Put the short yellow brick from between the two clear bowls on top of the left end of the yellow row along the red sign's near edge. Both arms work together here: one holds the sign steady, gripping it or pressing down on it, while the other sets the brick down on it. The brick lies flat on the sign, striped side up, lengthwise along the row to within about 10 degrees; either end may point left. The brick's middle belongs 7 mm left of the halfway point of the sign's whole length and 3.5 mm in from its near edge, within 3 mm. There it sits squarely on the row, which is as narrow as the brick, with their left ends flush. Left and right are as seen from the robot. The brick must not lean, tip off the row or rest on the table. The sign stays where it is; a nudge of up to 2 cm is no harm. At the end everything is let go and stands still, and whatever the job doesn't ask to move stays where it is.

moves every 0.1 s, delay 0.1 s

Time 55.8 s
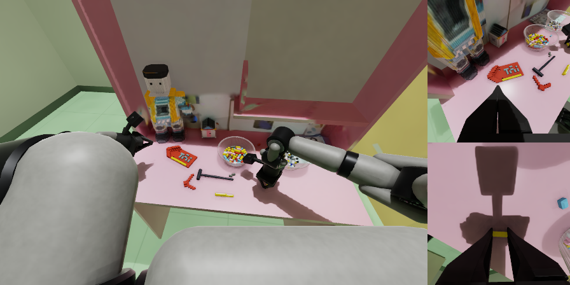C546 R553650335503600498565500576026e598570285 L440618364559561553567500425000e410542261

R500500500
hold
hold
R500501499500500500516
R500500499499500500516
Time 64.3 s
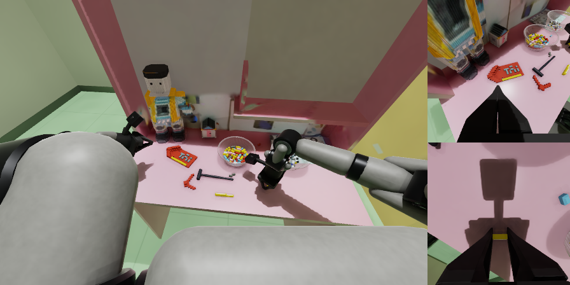C546 R553650334497600501568501574025e602569283 L440618364559561553567500425000e410542261

R501497503
R501497503
R501497503
R500498502
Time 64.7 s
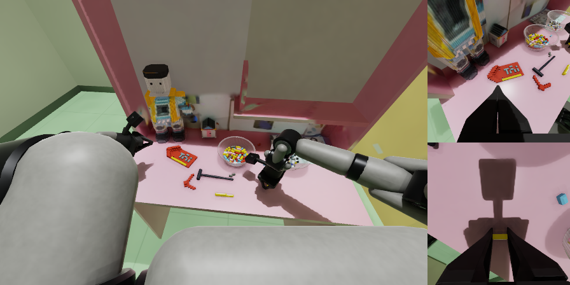C546 R553650334498600502568500574025e601569283 L440618364559561553567500425000e410542261

R500498501
hold
hold
R500500499
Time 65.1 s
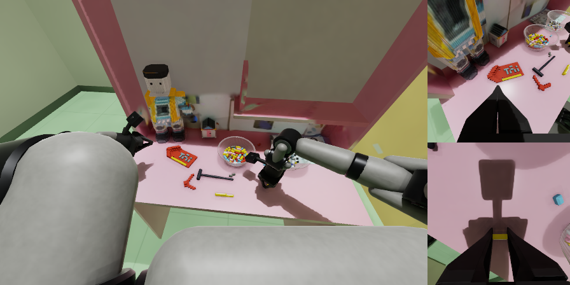C546 R553650335498600502568500574025e601569283 L440618364559561553567500425000e410542261

R500501500
R500502500
R500502500
R499501500
R498502499e500491503
R498503500e500491504
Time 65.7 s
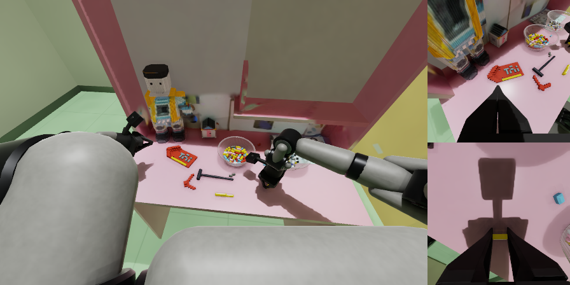C546 R554650335499600502568500573025e601569283 L440618364559561553567500425000e410542261

R499502501
R500500500
R500500500
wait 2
R500500500500500500517
R500500500500500500517
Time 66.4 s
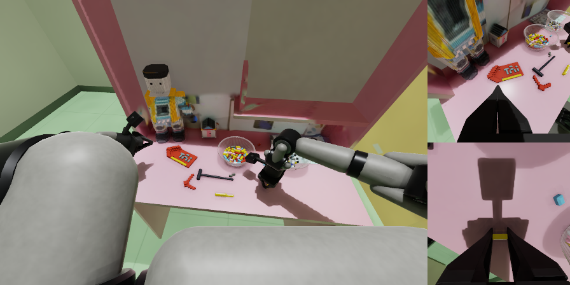C546 R553650335499600502568499574026e601567284 L440618364559561553567500425000e410542261

R500500500500500500515
hold
hold
hold
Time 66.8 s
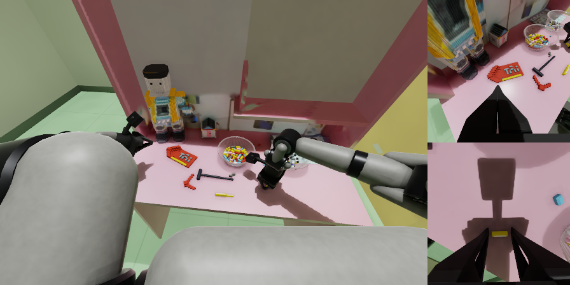C546 R554650335499600502568499574040e601566284 L440618364559561553567500425000e410542261

R500492500500498501500
R500484500500495501500
R501484502500489503500
R502489505501484505500
R505493504501482505496
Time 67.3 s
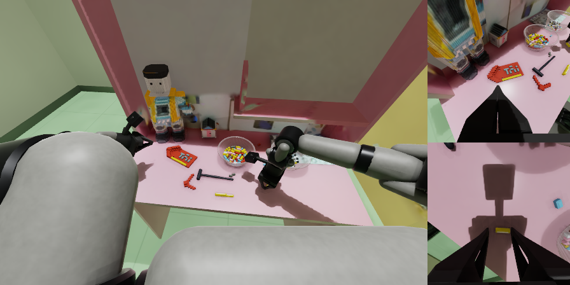C546 R552647334494600500559504581040e603560285 L440618364559561553567500425000e410542261

R505493506501482505500
R503493506501482506495
R504494505501483506500
R505495504501483505500
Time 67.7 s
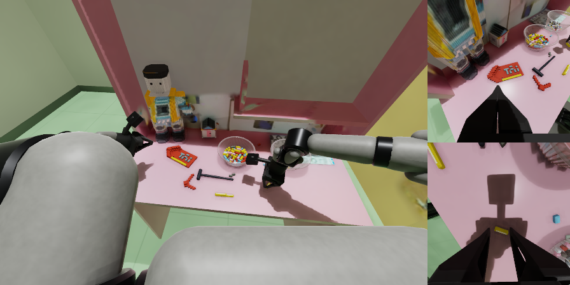C546 R552646334484599497535508593035e605549285 L440618364559561553567500425000e410542261

R505496503500482505500
R504496503500482505495
R505496503501483505495
R505496502500483505495
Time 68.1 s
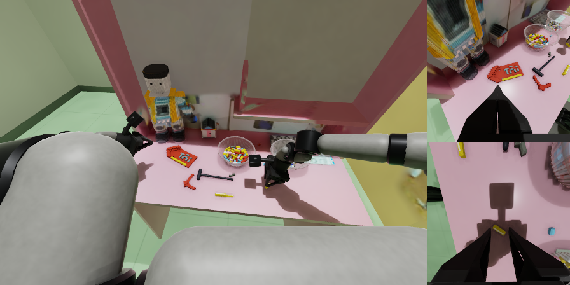C546 R553645335477597493509510599031e607545283 L440618364559561553567500425000e410542261

R505497501500482505500
R504497502500482505500
R503498502500483505500
R503498502500483505500
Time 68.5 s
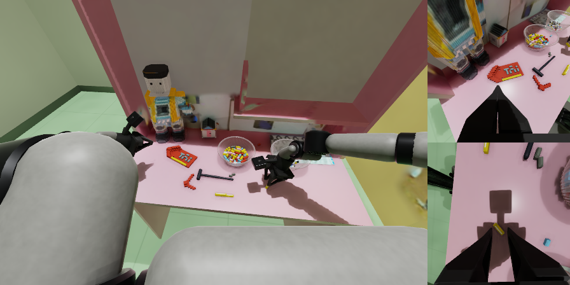C546 R553645335472595485482510598028e608543282 L440618364559561553567500425000e410542261

R502498502500482506500
R502500500499482506494
R500501498499482506494
R498501498499482506494
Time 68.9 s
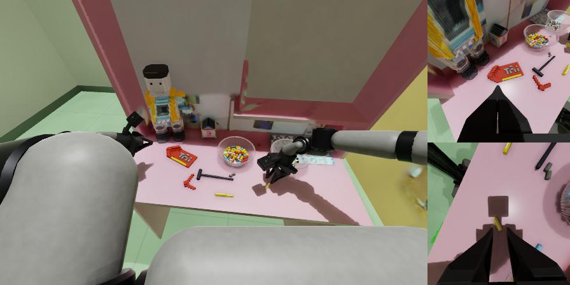C546 R555644336469592478457507590023e607544283 L440618364559561553567500425000e410542261

R498501499499482506500
R499503499500482506500
R499505498500483506500
R498507497499486505500
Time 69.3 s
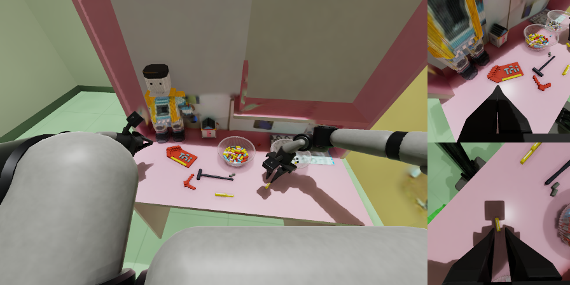C546 R555644336467589469435502576019e605548286 L440618364559561553567500425000e410542261

R497507497499489503500
R496504498499494502500
R497502499
hold
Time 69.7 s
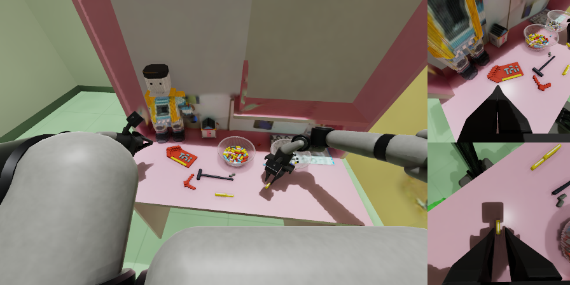C546 R554646335468588464425500567019e602552288 L440618364559561553567500425000e410542261

hold
hold
R498502498
R497503495
R497504494
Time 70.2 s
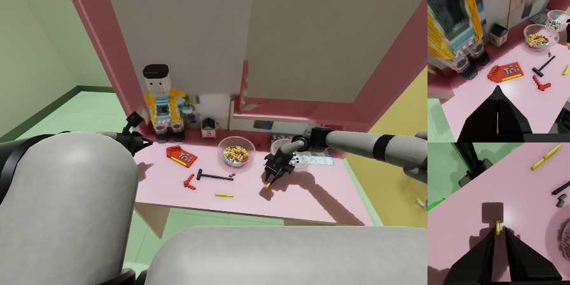C546 R554646335468588464425500567019e602553288 L440618364559561553567500425000e410542261

R497505495
R498507497
R498505498
R498504500
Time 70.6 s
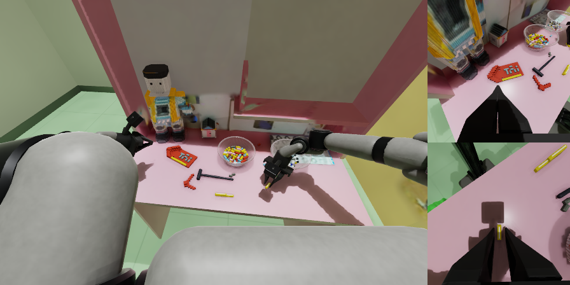C546 R553648333468587463425500566019e602554288 L440618364559561553567500425000e410542261

R499503501
R499503501
R499503501
R498503501
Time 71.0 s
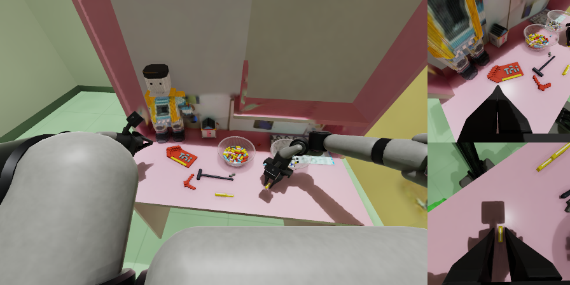C546 R554649332468587463425500566019e602554287 L440618364559561553567500425000e410542261

R498503501
R498503501
R499503501
R500500500500500500500
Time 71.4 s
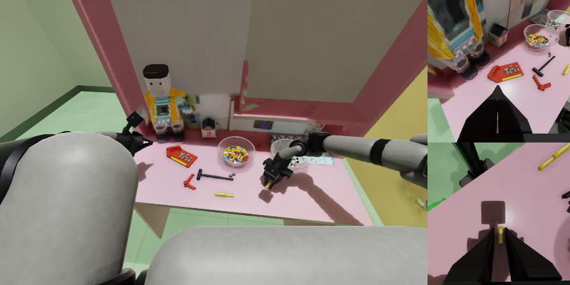C546 R553650332468587463425501566019e602555288 L440618364559561553567500425000e410542261

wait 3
R500500501500500500481
R500500501500500500481
R501501499500500500494
hold
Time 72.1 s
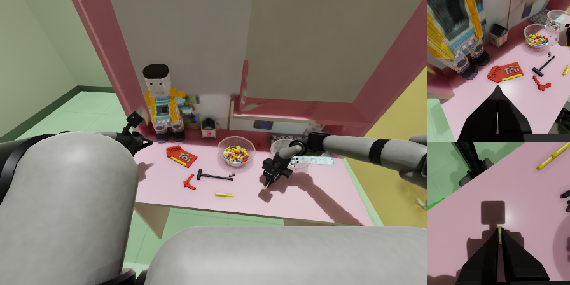C546 R553650333468587463425500566005e602555288 L440618364559561553567500425000e410543261

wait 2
R492492501 L501504504499500497500
R485483503 L501509509497500494500
R476475506 L503510510497500494500
R472469511 L505510508498500495500
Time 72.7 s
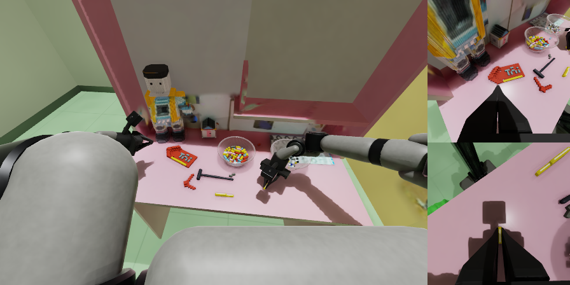C546 R550648331469587462424501565005e602554288 L440619366561560552567496426000e410546263

R472469512 L505508507498500495500
R467477509501505500496 L503510509497500495500
R466485509500510500496 L503511510497501494500
R463490509500514501496 L504511512498501493500
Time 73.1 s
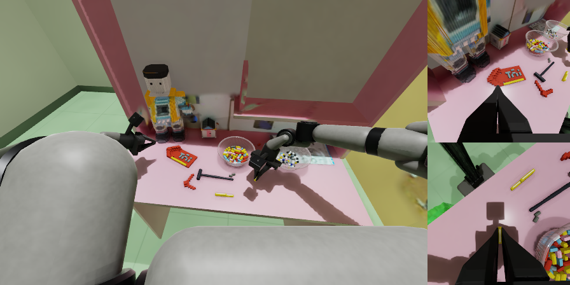C546 R539640335468588464428502569005e600550290 L441623369565557550566489426000e412553265

R461491511501518502496 L505510512498500493500
R459492510501517502496 L505509511498500494500
R459493510501516501496 L505508511498501494500
R467493508501512501496 L503504510499501496500
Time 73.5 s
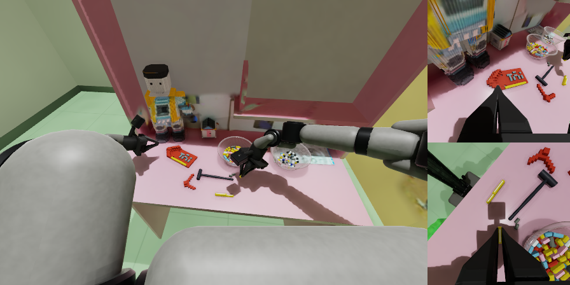C546 R526639339461588473446502584005e598551292 L442628373570552548565481426000e416561269

R466492507501512502496 L504503509498500496500
R464493510501515501496 L504503508498500495500
R468494507500512501496 L503502507499500496500
R464493504500511502496e487513506 L503503506499501496500
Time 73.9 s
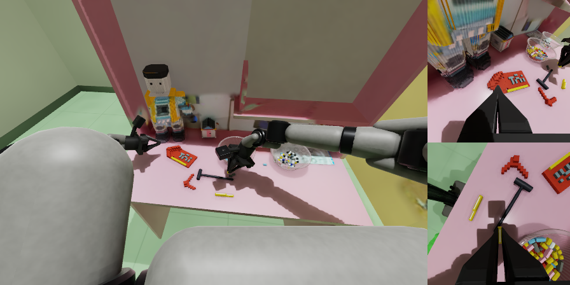C546 R514638342457588482463501593005e594554294 L442631376573549547564475427000e419565273

R463496507500514501496e484516507 L504503507498501495500
R467497504500512502496 L503502507499500496500
R464494504500511502496 L506504507
R463494508500515501496 L505508508
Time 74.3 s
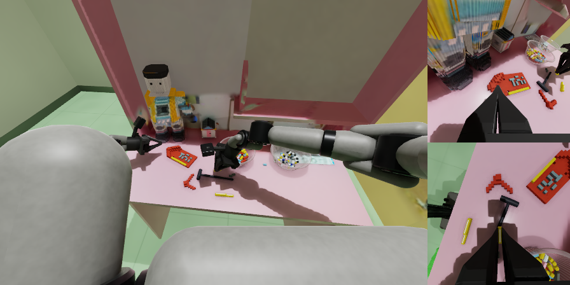C546 R502637344454588490479500598005e587559297 L443633378576546546562470428000e423569276

R467495506500512501496 L505507507
R466496503499511502496 L507505507
R466497507499515501496 L506504507
R470497507500513501496 L504503506
